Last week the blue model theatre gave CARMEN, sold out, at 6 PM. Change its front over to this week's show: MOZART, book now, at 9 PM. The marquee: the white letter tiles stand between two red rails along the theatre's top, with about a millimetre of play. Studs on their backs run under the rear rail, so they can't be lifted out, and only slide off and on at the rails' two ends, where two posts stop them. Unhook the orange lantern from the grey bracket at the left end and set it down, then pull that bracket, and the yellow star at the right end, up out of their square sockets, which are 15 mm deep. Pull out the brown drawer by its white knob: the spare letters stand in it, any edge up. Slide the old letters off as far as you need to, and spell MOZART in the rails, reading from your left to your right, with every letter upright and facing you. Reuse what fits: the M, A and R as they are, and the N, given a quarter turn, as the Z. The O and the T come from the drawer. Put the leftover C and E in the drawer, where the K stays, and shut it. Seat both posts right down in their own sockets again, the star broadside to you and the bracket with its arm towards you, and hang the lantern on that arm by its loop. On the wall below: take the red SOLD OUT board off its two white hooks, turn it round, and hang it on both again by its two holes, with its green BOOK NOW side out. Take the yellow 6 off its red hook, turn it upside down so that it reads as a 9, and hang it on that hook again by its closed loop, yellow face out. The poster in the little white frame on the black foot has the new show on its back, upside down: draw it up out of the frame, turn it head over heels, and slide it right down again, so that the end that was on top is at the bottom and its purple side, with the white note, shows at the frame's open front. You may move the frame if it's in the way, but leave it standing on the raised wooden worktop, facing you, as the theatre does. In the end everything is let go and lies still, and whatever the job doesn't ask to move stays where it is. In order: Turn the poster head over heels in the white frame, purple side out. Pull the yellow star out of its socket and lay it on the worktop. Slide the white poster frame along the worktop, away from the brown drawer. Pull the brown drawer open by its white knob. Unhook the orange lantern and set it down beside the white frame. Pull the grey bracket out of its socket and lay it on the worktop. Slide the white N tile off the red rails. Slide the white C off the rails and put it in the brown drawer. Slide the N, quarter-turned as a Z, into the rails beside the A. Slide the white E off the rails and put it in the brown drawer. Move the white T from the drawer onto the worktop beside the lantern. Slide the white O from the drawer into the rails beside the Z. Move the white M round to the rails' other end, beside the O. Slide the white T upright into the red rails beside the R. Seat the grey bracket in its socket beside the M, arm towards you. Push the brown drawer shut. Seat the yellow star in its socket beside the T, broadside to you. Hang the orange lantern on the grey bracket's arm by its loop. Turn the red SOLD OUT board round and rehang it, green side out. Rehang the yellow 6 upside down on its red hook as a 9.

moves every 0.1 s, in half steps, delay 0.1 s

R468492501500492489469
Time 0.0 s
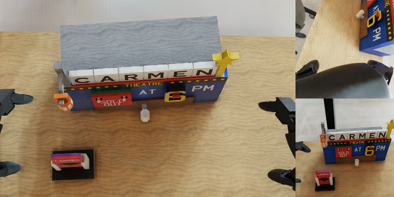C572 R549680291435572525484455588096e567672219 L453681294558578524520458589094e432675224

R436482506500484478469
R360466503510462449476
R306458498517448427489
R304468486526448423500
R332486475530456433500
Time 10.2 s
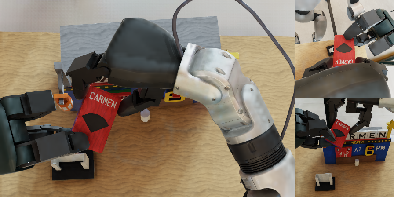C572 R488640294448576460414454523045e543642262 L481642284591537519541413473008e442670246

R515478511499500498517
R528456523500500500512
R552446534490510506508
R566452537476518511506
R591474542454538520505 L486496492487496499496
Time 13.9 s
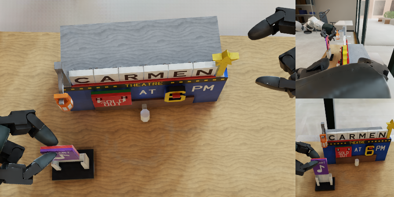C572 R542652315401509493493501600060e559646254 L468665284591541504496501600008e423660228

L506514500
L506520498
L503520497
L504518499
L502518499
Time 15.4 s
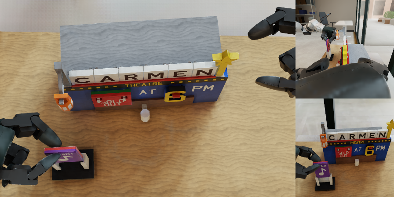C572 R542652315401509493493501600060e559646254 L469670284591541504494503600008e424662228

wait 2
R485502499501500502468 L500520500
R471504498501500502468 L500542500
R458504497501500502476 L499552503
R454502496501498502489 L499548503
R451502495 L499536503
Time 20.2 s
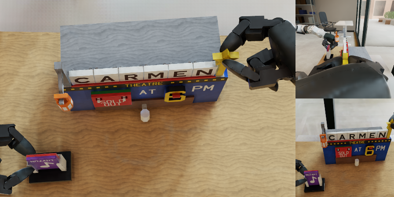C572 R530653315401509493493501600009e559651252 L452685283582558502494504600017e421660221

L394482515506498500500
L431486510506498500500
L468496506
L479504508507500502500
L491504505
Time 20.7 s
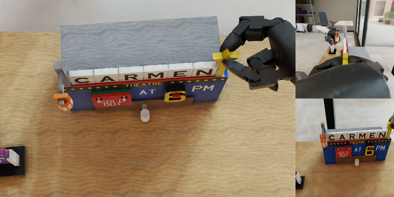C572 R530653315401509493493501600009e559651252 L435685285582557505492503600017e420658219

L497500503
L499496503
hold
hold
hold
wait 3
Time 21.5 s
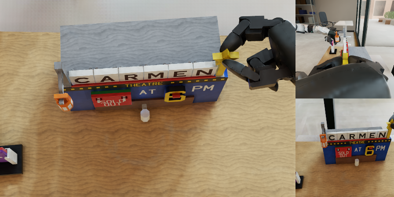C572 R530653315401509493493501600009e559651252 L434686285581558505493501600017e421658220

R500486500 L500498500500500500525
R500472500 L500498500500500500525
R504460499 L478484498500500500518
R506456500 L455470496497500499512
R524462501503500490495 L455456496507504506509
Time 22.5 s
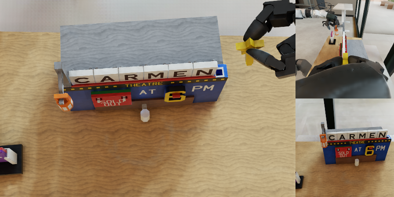C572 R537646315404529495494497600009e561642253 L430675285573568505506486599032e419653219

R545626517512494397495 L594478494564554555500
R548656520511492389495 L596488493563552553500
R543656518510488393495 L593506492558548550500
R538640515508486405495 L591518493553546548500
R533614513508486420495 L593526496552542546500
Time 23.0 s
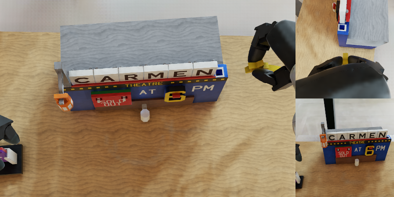C572 R546675319454589496484497599009e559647253 L452669285543587522557455569032e419654218

R530600510507488429495 L594534498551542544500
R525566503506494455495 L598542503550540547500
R518538502504498477495 L598546509548540548500
R513522501502502493495 L603550516547540550500
R507524502 L605554522545540551500
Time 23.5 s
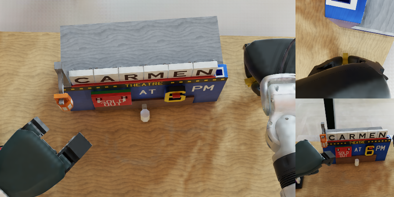C572 R549691320487599497476500597009e555653255 L471673286527585545585457530032e423661226

R506518500 L605556532542542552500
R509510501 L604558541541542555500
R509504501 L594558549533538552500
R508504499 L585558553525536548500
R506502500 L550554547512522530500
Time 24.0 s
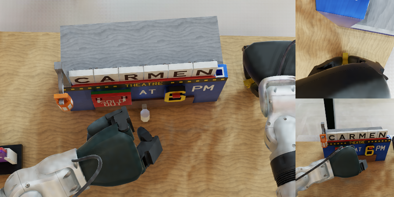C572 R550694320487599497476500597009e554654255 L497681296515572568599491487032e437667245

R506502500 L523552538502510516500
R506502500 L504544528497500503500
R504500499 L507532523
L505518513
L507506506
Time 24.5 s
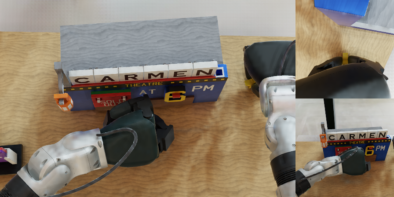C572 R550694320488599497476500597009e553654255 L500690303512572569598501481032e445666251

L509500501
L509500501
L507500502
L506500500
L506500500
L506500500
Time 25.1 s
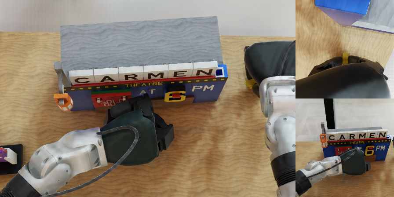C572 R550694320489599497476500597009e554654255 L501690304513572569598501481033e446666252

L506498500
L506498500
L504498499
hold
hold
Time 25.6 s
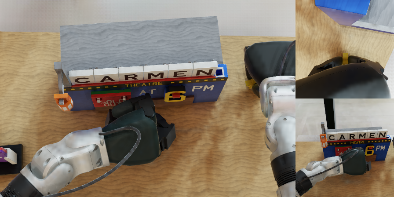C572 R550694320489599497476500597009e554654255 L501691304512571569598501481033e446666252

hold
L504498499499500498466
L504500499499500498466
L502500499499500498476
L498500501500498500488
L498500501500498500488
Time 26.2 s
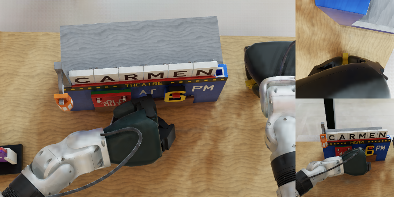C572 R550694320489599497476500597009e554654255 L502690304513571569598501480015e447666252

L498500501500498500488
hold
hold
L499500498
L500500494
L501500485
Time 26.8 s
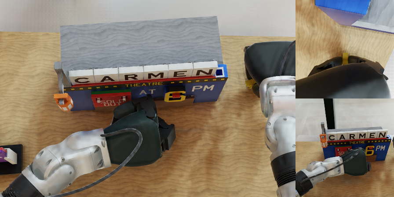C572 R550694320489599497476500597009e554654255 L502690304513571569598501481015e446667252

L500500478
L501500470
L503500463
L502500454
L504500449
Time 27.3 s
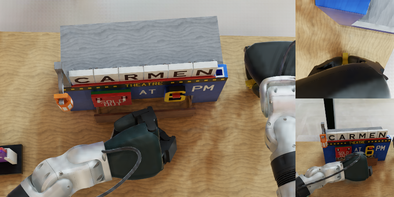C572 R550694320489599497476500597009e554654255 L502690299513571569598500481015e444668249

L504500443
L504502438
L504502443
L503500447
L502502456
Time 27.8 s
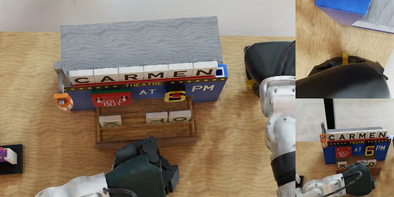C572 R550694320489599497476500597009e554654255 L503690287513572569598499482015e440672243

L502500461e487498490
L502502467e489496494
L503502469
L501502476
L502502482
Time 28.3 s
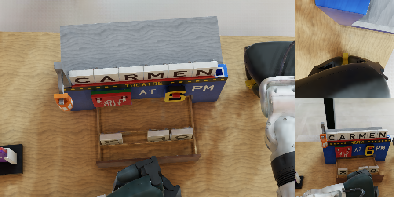C572 R550694320489599497476500597009e554654255 L503690279513571569598500481015e438672240

L500502489
L500502494
L500502496
L500502496
L500502496
hold
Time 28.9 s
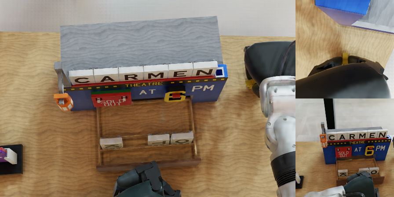C572 R550694320489599497476500597009e554654255 L504690277513571569598500482015e438673239

hold
hold
R500500500500500500524 L499502496498502501528
R500500500500500500524 L499502496498502501528
R503470501501500502518 L495480476498502501524
R505438502501500502512 L495460455497502499515
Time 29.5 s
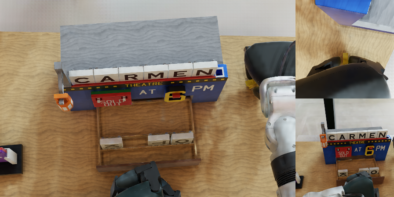C572 R551694320489599497476501597017e554653255 L503690277512571570598501482026e436671239

R476362494497510537509 L468418461501498497511
R439304485495518575507 L445390479505496496508
R411306474492518591506 L411372526510486498506
R396342469490512585505 L401366560514478497505
R418404476489508566500 L399382582513472495505
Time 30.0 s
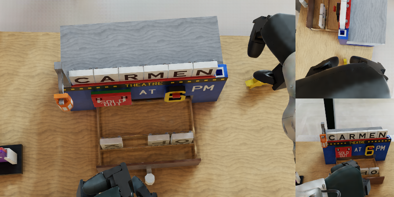C572 R542664317454589496486498599024e559644254 L490670276506566575599503489034e427660237

R442440484491510555500 L405398588510472494505
R458486491493508537500 L424432581506476493505
R464512495496508527500 L438456573502480495500
R463528499499504513500 L465500560496488495500
R463526499 L483528556494494496500
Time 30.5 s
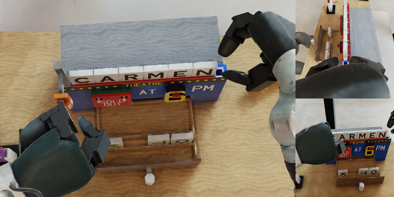C572 R530658314428569494493502600024e558645255 L474653292495560580600501506034e422646236

R474512499 L493540543
R489502500 L491534538
R499496503 L490518523
R499496503 L492508514
R499496503 L494500507
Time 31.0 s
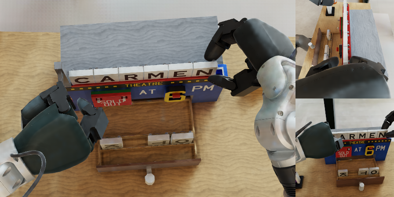C572 R526661314426567494493501600024e557648255 L473659299495563578600500507035e425650239

R501496502 L495498504
R501496502 L495498504
L495498504
L495498504
L497498503
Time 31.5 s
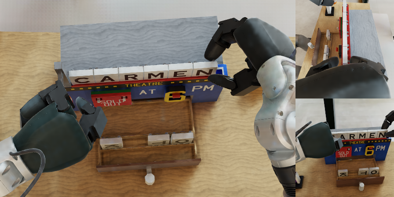C572 R526661314426567495494501600024e556648255 L473660300494563578600500507035e425650239

hold
hold
hold
hold
L500498500502500499475
L500498500502500499475
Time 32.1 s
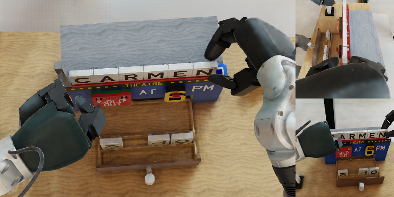C572 R526660314426567495494501600024e556648255 L472659300494563578600500507033e425650240

L500498500500500500481
L500502500500500500492
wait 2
L500494500
L499488498500500500506
L501488491
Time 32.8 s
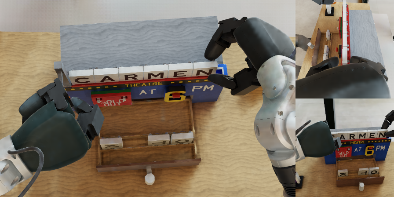C572 R526660314426567495494500600024e556647255 L472659300494562578600500508019e424650239

L504492481
L508498458
L507500440
L501512435
L497522441503504497500
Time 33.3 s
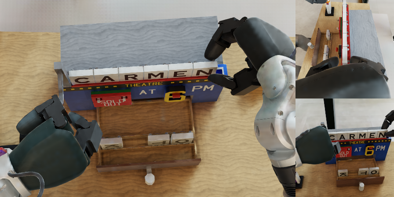C572 R526660314426567495494500600024e556647255 L472659295492562578600502508019e422648236

L467584464504502499500
L439638481503500501500
L437652492503498501500
L449638496
L480586497
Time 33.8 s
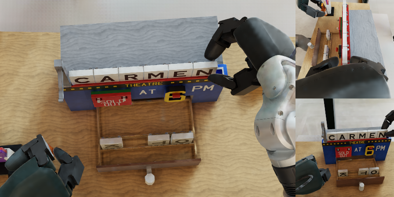C572 R526660314426567495494500600024e556647255 L463682286493564577600499510019e420654223

L496550495
L504530494
L504530494
L502524495
L502514495
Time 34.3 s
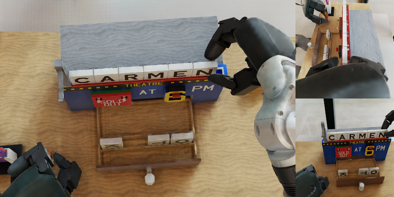C572 R526660314426567495494500600024e556647255 L461692287492562578600500510019e422660222

L504508494
L504508494
L504506494
L504506494
L504504494
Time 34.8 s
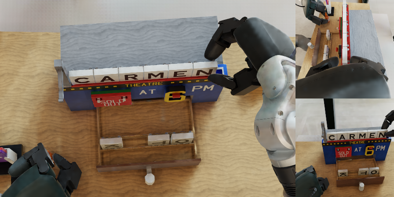C572 R526660314426567495494500600024e556647255 L461693286492562578600501509019e422661222

L505504496
L503502497
hold
hold
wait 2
L500500500502500499517
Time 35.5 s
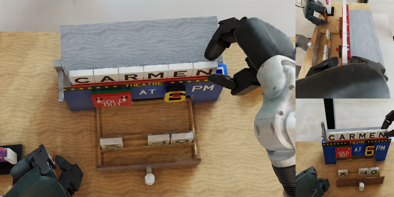C572 R526660314426567495494500600024e556647255 L461693286493563577600500509019e422661222

L500500500502500499517
L502484478502500499512
L505468457500500500508
L518424463504502499506
L533388481509506496505
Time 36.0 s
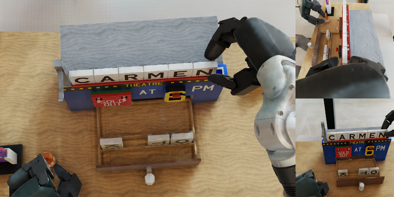C572 R526660314426567495494500600024e556647255 L461691281492563577600502509025e421657220

L544352515516506496505
L549332539519504495505
L545340556519502495505
L534366555515498494500
L518410551507496497500
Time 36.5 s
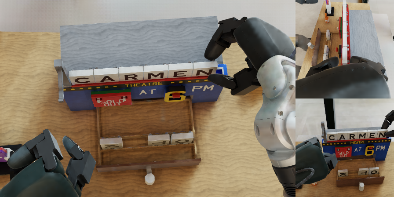C572 R526660314426567495494500600024e556647255 L470660286496551586600500505026e419646225

L505440547502494499500
L496478546496494501500
L495500547493494503500
L490522553493494503500
L488530558496496501500
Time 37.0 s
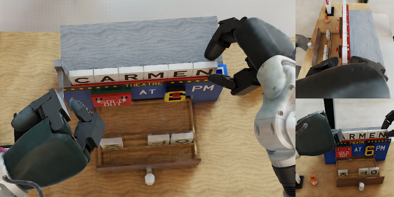C572 R526660314426567495494500600024e556647255 L474646296496547588600499505027e422646236

L489528554
L489520545
L491506527
L495500515
L498494505
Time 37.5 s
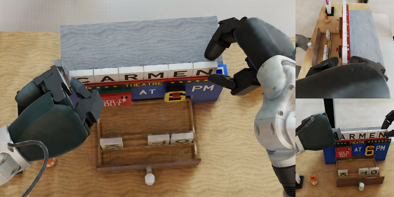C572 R526660314426567495494500600024e556647255 L472653305494549587600500506027e426649241

L500492504
L500490504
L500490504
L497494503
L499496503
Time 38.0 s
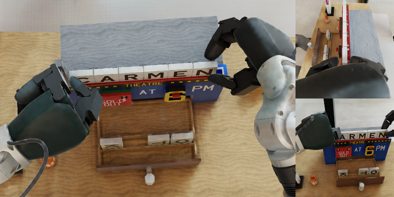C572 R526660314426567495494500600024e556647255 L472652306494549587600500507027e426649242

L499496503
L498496501
hold
hold
hold
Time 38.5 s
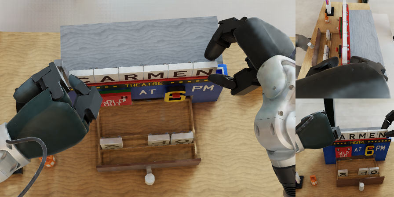C572 R526660314426567495494500600024e556647255 L472652306494548587600500507027e426649242

hold
L502500499500500500472
L502500499500500500472
L500500500500500500481
hold
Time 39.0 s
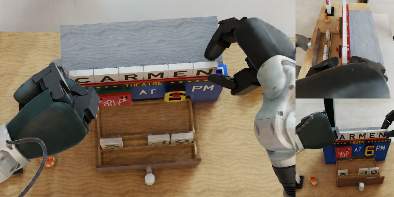C572 R526660314426567495494500600024e556647255 L472652306494548587600500507005e426649242

hold
hold
L500488500
L500474500
L496462500
L491460499
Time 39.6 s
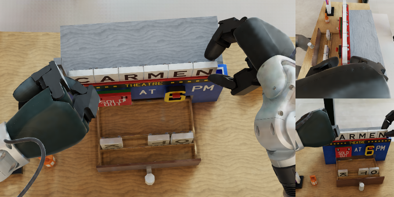C572 R526660314426567495494500600024e556647255 L472649306494547588600501506004e426648242

L470468501492492490499
L451476502485484484499
L436496506471468464499
L433514511458456448499
L435532514450446431499
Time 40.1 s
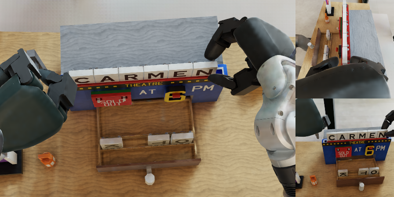C572 R526660314426567495494500600024e556647255 L465644306490554584599494515004e424644240

L434536517448442428499
L441548514450444431499
L446552515453448434499
L456558513455450440499
L458562512456450442499
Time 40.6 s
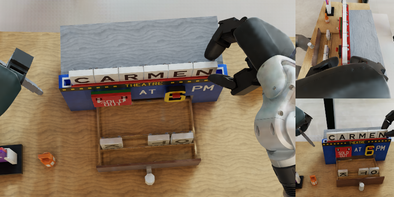C572 R526660314426567495494500600024e556647255 L451655309498586550569465563004e424650239

L463568510457452444499
L465572509455452444499
L471576507456452446499
L474580506456450446499
L478582504456450446499
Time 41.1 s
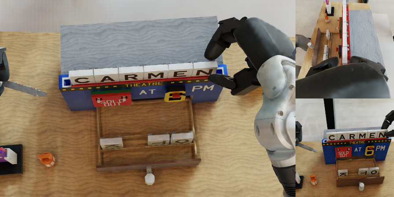C572 R526660314426567495494500600024e556647255 L444670311523594524526471592004e428658241

L482584503456450446499
L487578499460456453499
L491570499467460459499
L496552500480476476499
L498538501489490489499
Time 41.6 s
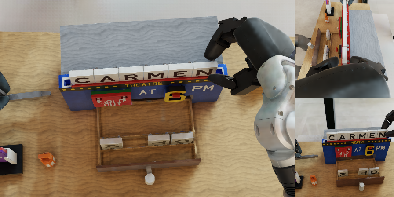C572 R526660314426567495494500600024e556647255 L442686311549586510489495599004e434663244

L500528500
L504528500
L504518500
L504508500
L504506499
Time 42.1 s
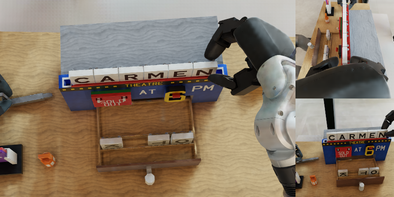C572 R526660314426567495494500600024e556647255 L441693311554584509483500599004e436665245

L504506499
L504506499
L506506498
L506506498
L506506498
L503504497
L503504497
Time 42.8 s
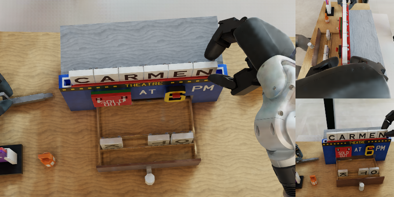C572 R526660314426567495494500600024e556647255 L441693312553584509483499599004e436665245

L503504497
L503504497
L501504497
hold
L501502497500500500529
L500502500500500500529
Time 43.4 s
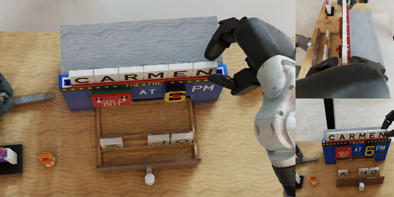C572 R526660314426567495494500600024e556647255 L442693311553584509484500599005e435665245

L486478497500498500523
L468444501504498500515
L484392502506500493510
L508350505509502486508
L555336504509506479506
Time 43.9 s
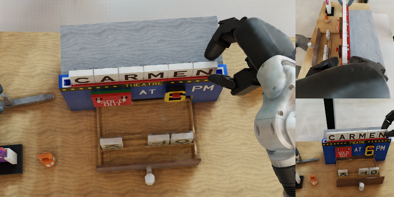C572 R526660314426567495494500600024e556647255 L439684310555584506484503599023e434662245

L586344501510508475505
L610374496508510476505
L616402494504508477505
L609442494503506480500
L598468499502502482500
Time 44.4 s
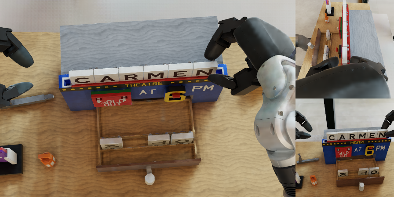C572 R526660314426567495494500600024e556647255 L461657310570572504493501600024e437653253

L567504502503498490500
L541522506504496499500
L520526507506494504500
L516520509506496504500
L509506507505496502500
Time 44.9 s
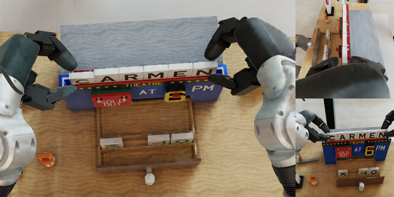C572 R526660314426567495494500600024e556647255 L474660310574567502494503600025e444656256

L500496506505496502500
L495492504505496502500
L495490504505498502500
L496490506507498502500
L496490506505498502500
